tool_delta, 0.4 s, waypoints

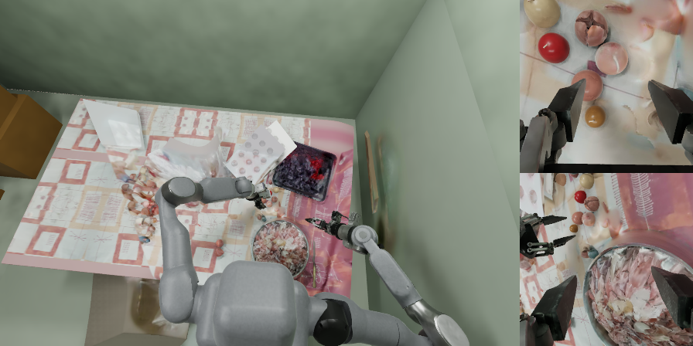R 270 1209 280, -51 77 38, 75 61 -25, 68. L 52 1371 431, 39 92 5, 16 -1 -99, 55. Camera 1435, 2 91 41, 100 -2 0

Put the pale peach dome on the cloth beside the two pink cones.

R500500500500500500499 L507492517499501504499
